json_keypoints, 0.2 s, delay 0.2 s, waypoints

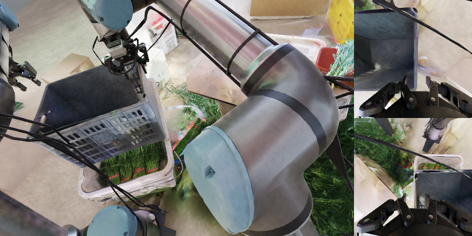R 468 313 351, 9 1 -100, -39 92 -2, 61. L 436 789 354, 9 1 -100, -39 92 -2, 62. Camera -5 2 729, 57 26 -78, 15 -96 -22
{"right": {"points": [456.8, 311.5, 470.6, 483.3, 275.5, 352.1, 451.8, 350.5, 350.2]}, "left": {"points": [425.8, 788.0, 473.3, 420.6, 827.2, 352.8, 452.1, 751.7, 354.7]}}

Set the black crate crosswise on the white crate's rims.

{"right": {"points": [453.3, 311.1, 497.3, 480.0, 274.8, 378.8, 448.7, 350.0, 376.8]}, "left": {"points": [422.6, 787.6, 501.7, 417.5, 826.5, 381.3, 448.6, 751.9, 383.0]}}
